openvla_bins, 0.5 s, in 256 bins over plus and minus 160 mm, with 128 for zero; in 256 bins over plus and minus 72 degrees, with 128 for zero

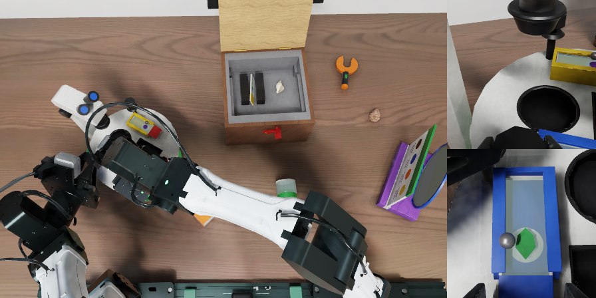R -201 47 812, -53 -5 85, 52 -81 28, 37. L -279 22 798, 27 -78 56, 96 25 -11, 25. Camera 914, -2 -35 -94

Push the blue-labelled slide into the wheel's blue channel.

167 85 110 123 136 120 121 128 128 128 128 128 128 58
